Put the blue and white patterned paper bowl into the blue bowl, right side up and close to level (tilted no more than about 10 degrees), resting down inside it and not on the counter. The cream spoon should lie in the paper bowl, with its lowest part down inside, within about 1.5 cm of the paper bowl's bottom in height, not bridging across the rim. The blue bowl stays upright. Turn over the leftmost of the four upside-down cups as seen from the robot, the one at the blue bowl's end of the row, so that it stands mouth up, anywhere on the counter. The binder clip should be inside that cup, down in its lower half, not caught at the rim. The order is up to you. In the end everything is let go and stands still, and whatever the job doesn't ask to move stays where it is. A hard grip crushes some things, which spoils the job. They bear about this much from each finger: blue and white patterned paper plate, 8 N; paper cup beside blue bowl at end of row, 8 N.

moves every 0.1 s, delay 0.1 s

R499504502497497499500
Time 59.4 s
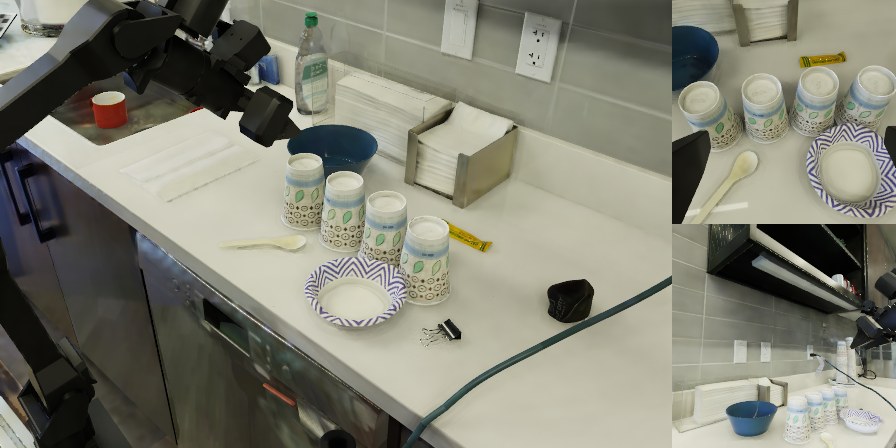C535 R481589445560563549563500423087

R498507504493494498500
R496516507485486496491
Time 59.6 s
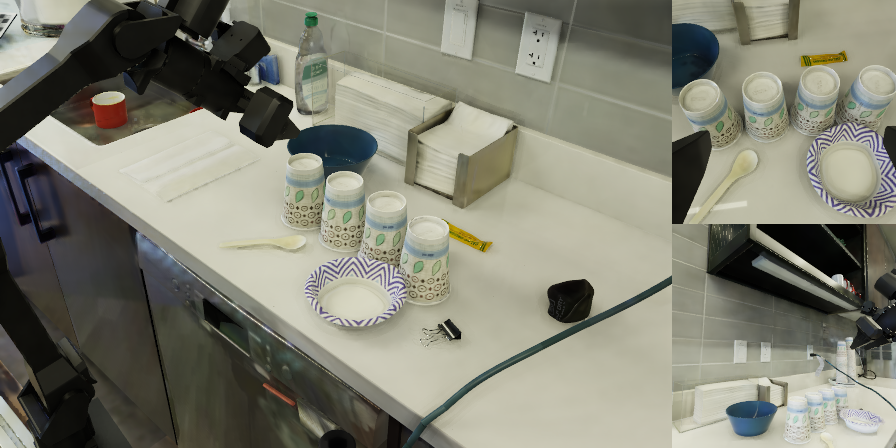C535 R480590445559564549565498424086

R495523510479479495490
R493533515472469493487
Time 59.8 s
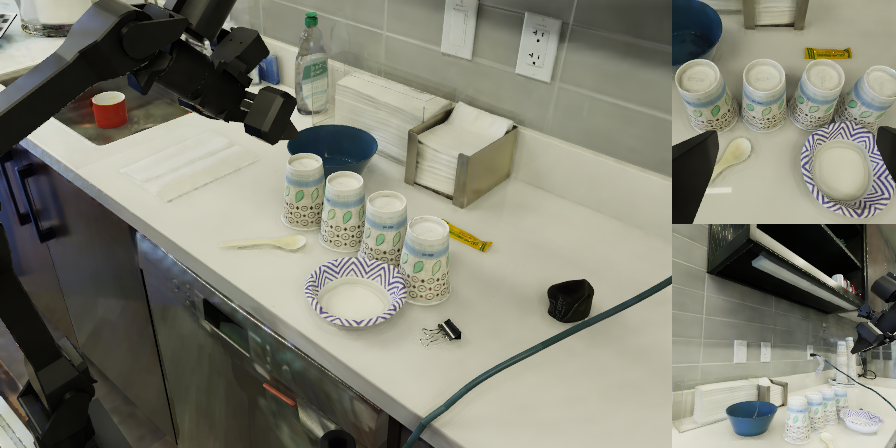C535 R480593447556568547573488432076

R491539518468463492492
R490542520467458491485
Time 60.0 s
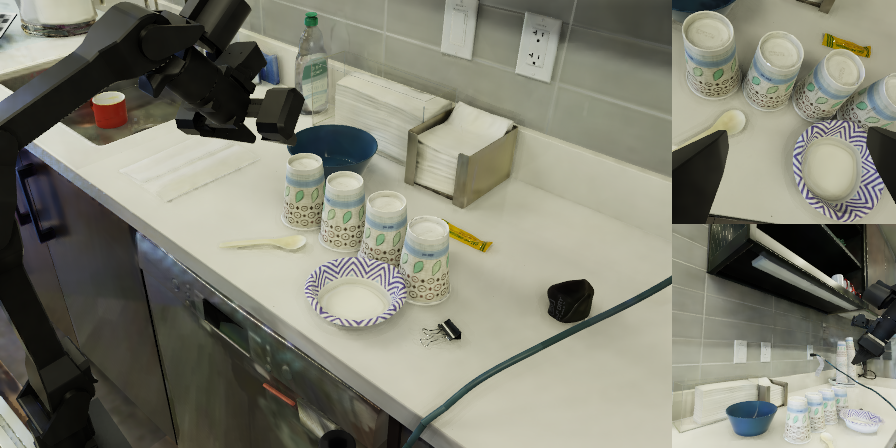C535 R478600450548575545585473455065

R491543519468456492493
R491543519470454494483
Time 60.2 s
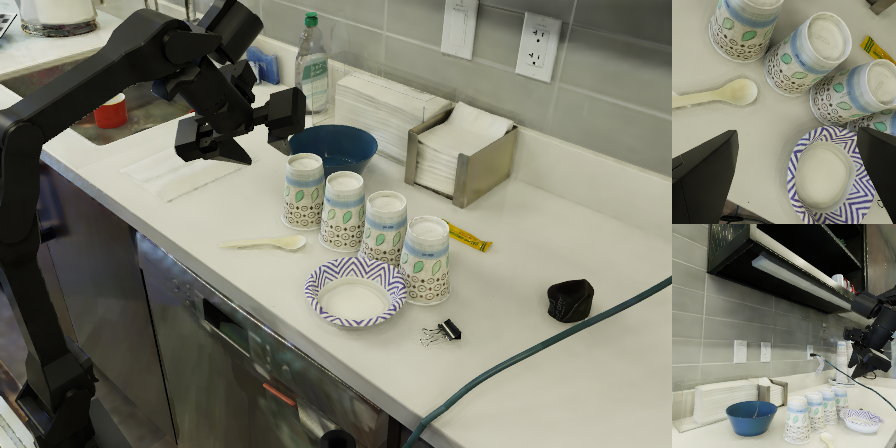C535 R476609454539583540592462490054

R491543519472452495494
R490543519474451497483
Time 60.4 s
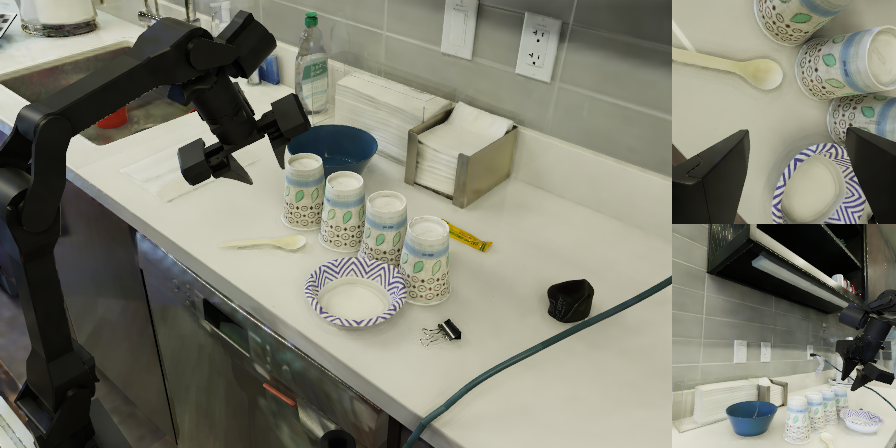C535 R474618458530590533588461528041

R490542519476450498495
R490541519478450500494
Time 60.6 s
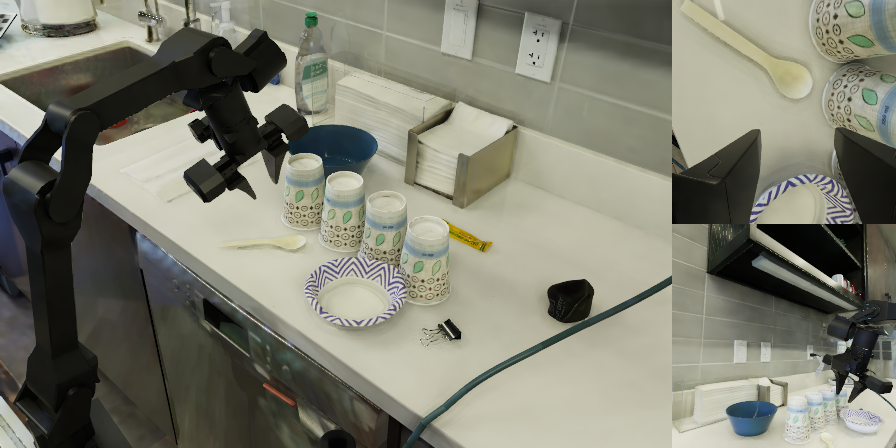C535 R472627462520595525571468562030

R491541519480450501506
R492534516484458502500
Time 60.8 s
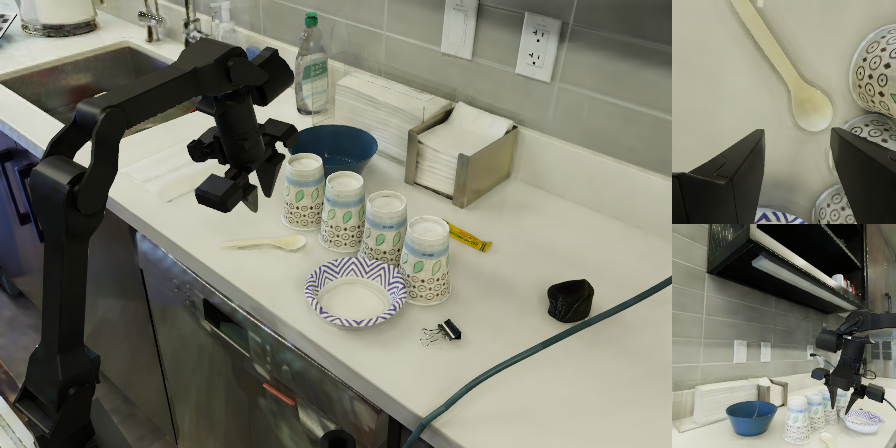C535 R470635465512598516545480587030

R493528513488464503500
R496517509493477503500
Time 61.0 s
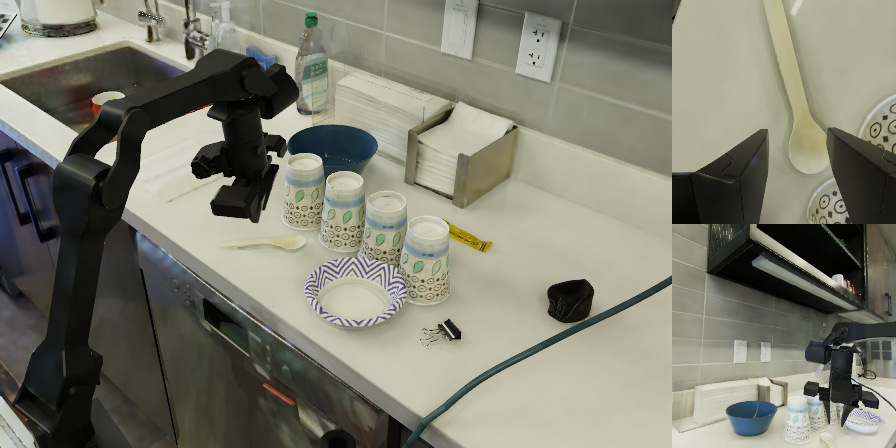C535 R469642469505599509518491598029

R498511505495485502500
R499504502498494501500
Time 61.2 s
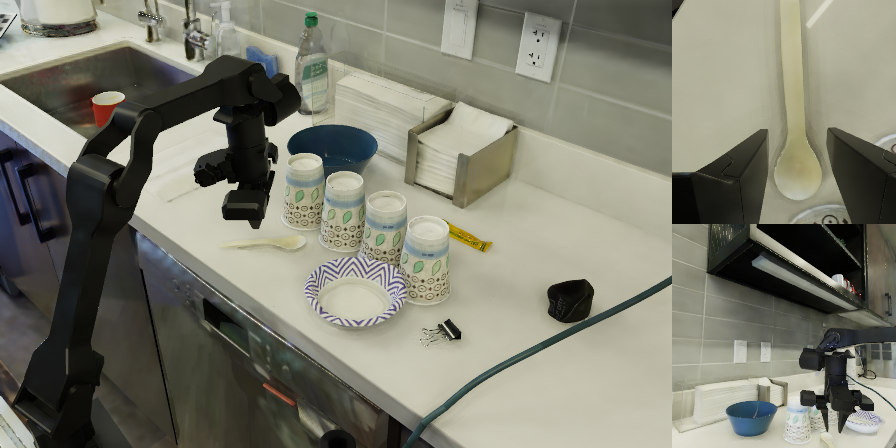C535 R468646470502600504503496600029

hold
hold
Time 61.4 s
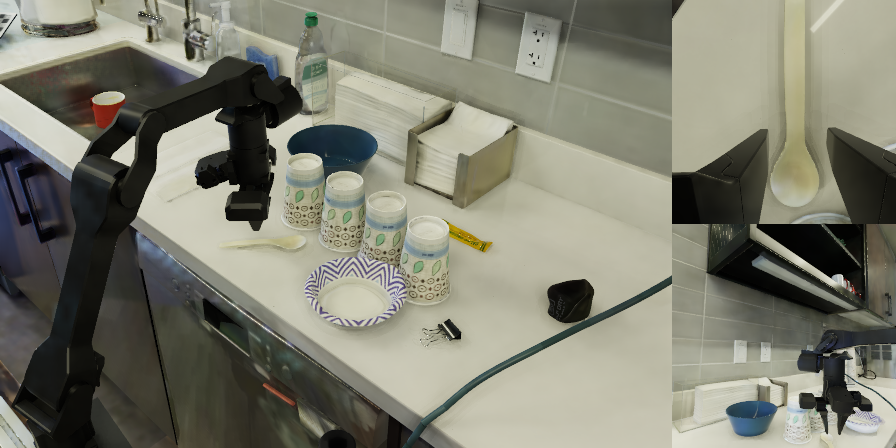C535 R468647470501600503500497600029

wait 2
R501503501
R501507501
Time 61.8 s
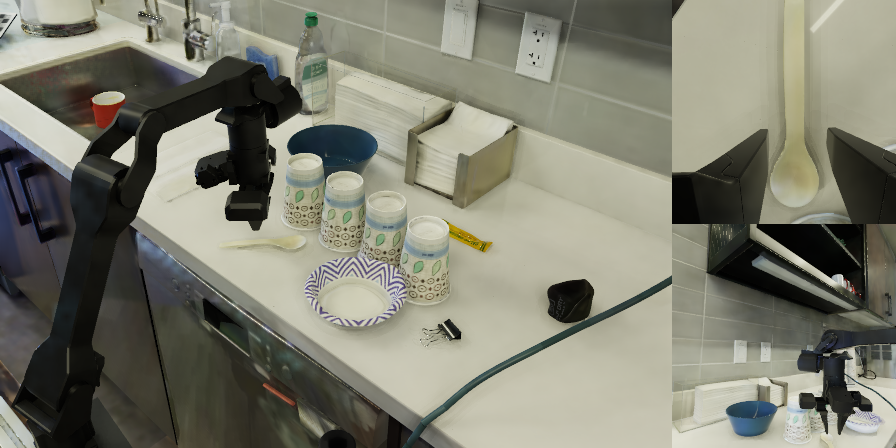C535 R468647470501600503500497600029

R502514501499500500500
R502520502
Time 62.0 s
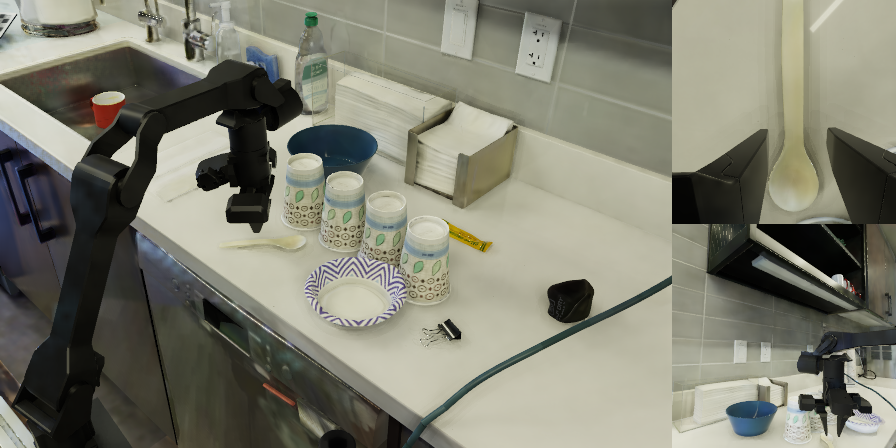C535 R468649471501600503500497600029

R501521501498500501500
R500520501
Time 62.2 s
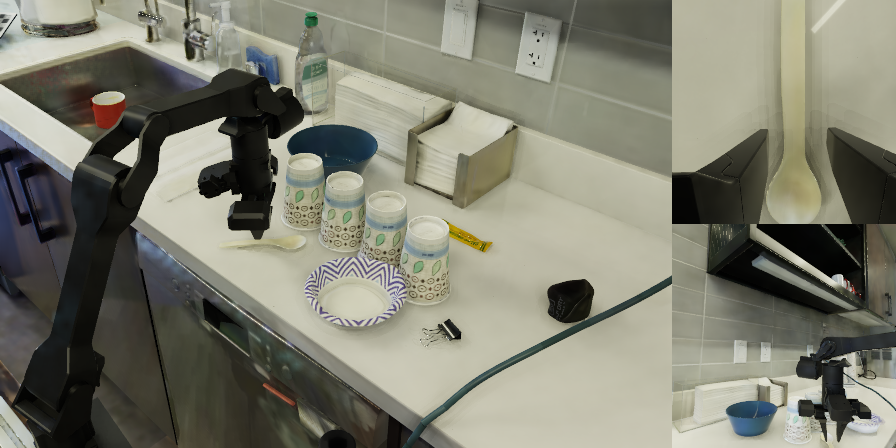C535 R468654471500600502500498600029

R500514501
R500510501
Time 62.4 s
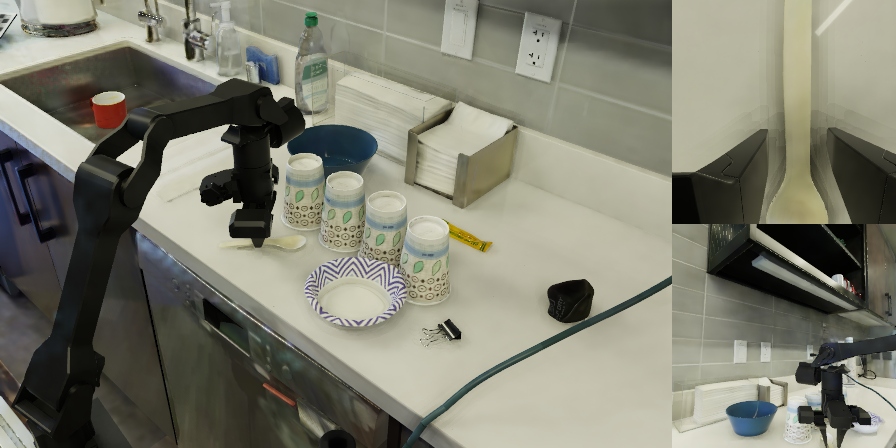C535 R468656471500600501500499600029

R500504500500500501481
R500501499499500501481
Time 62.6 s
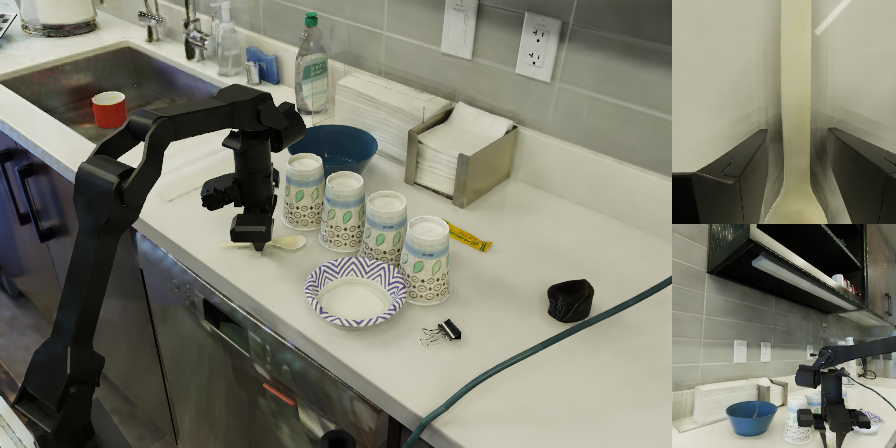C535 R468658471500600501500499600023

R500500500500500500492
hold
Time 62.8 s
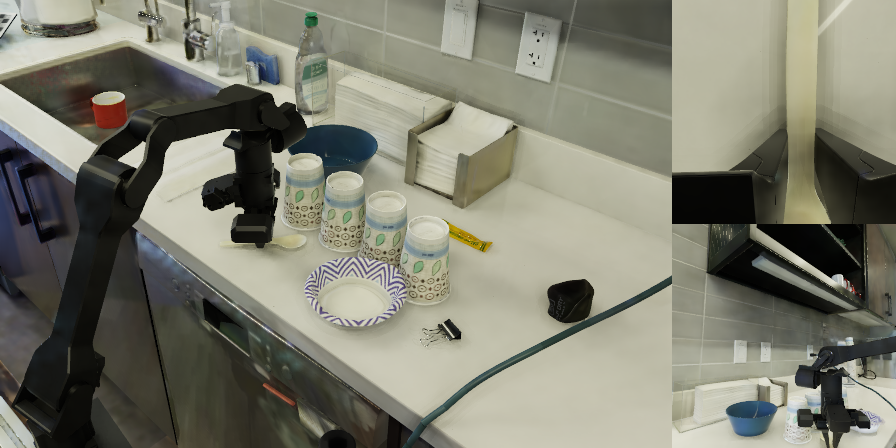C535 R468658471499600501500499600011

hold
hold
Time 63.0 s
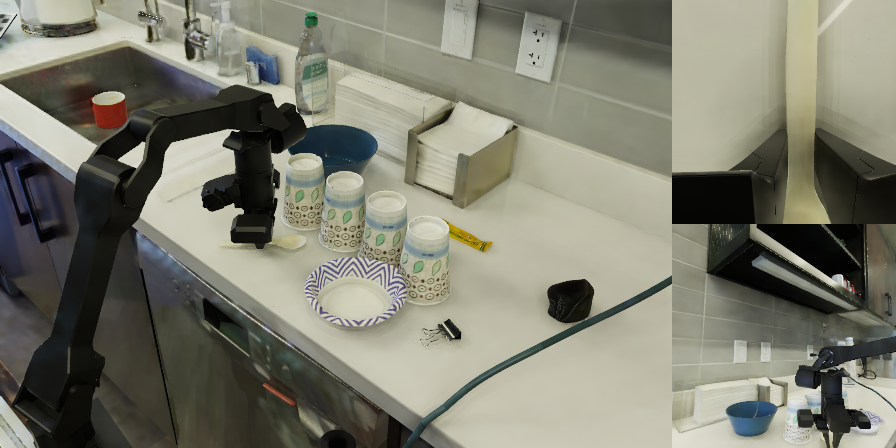C535 R468658471500600501500499600011

hold
R500496500
R500492500
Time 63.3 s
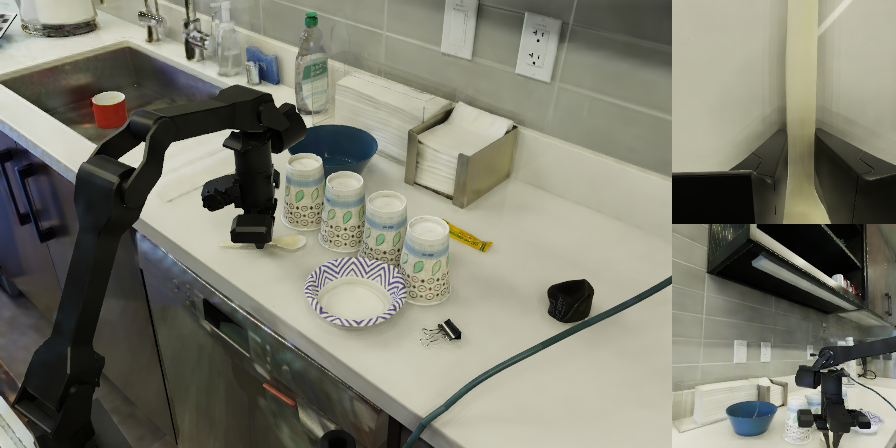C535 R468658471500600501500499600011

R500483493500501500500
R498478486500502500500
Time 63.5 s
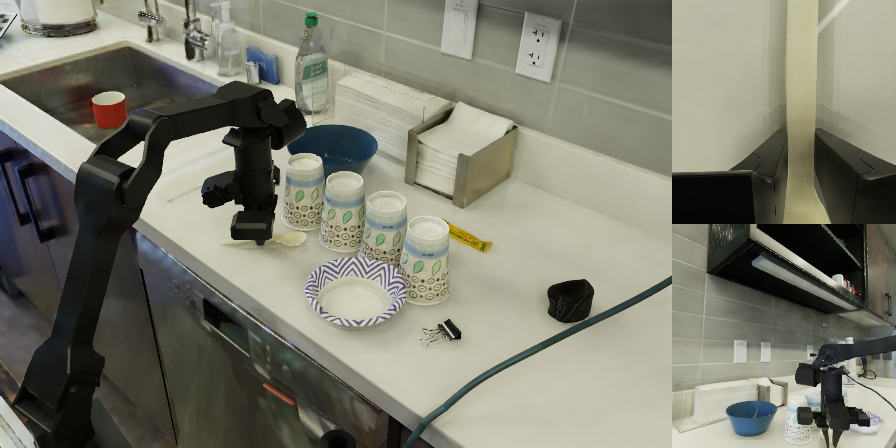C535 R468656471500600501500499600011

R497478466502508500500
R495481450503513501500
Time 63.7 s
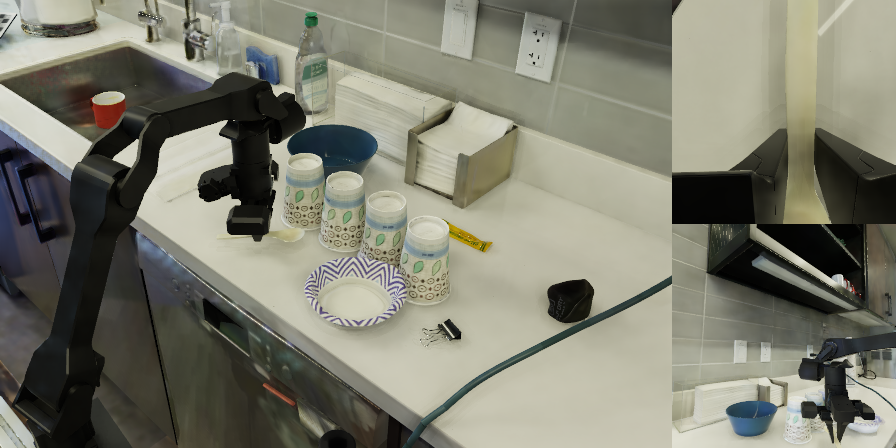C535 R468651466499600501502499600011

R508483452506522502500
R519482463509528502500
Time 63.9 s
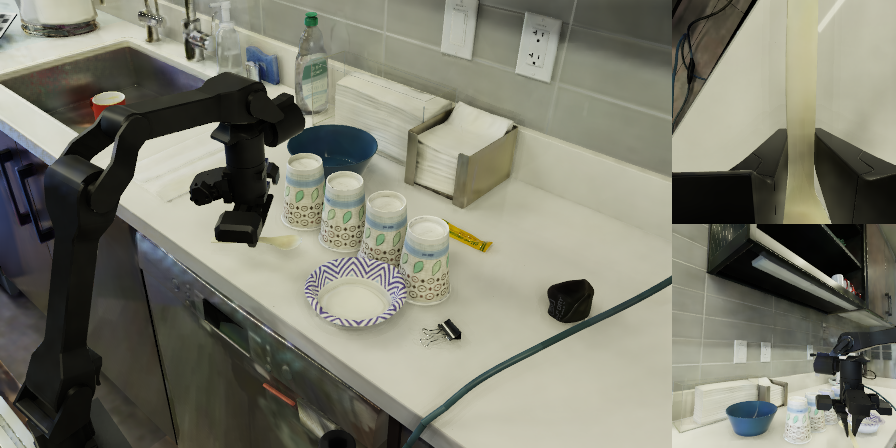C535 R468647456499600504514496599011

R539479479514536503500
R552478490517541504500
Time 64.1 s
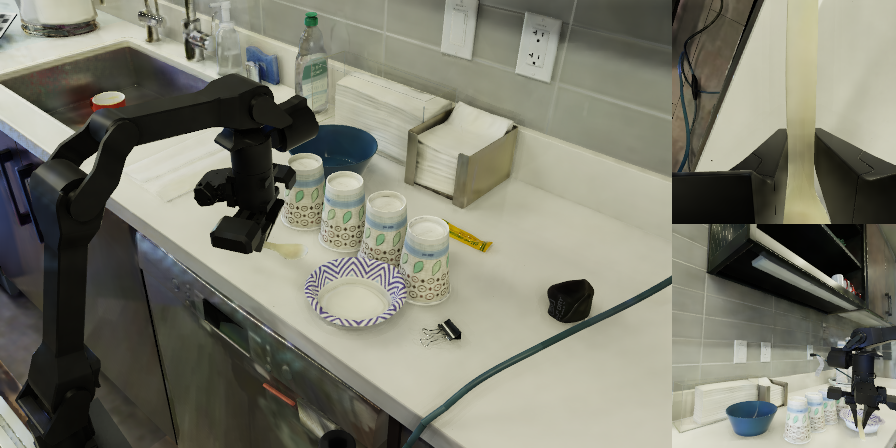C535 R473643450499599511535490593011

R557484493519541505500
R556492491519539505500
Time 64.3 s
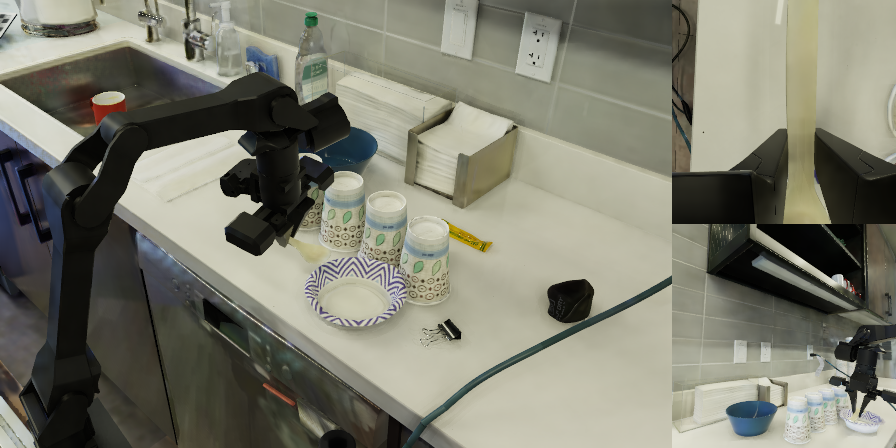C535 R484639447502597523561481577011

R547502490516532504500
R538507489514525504500
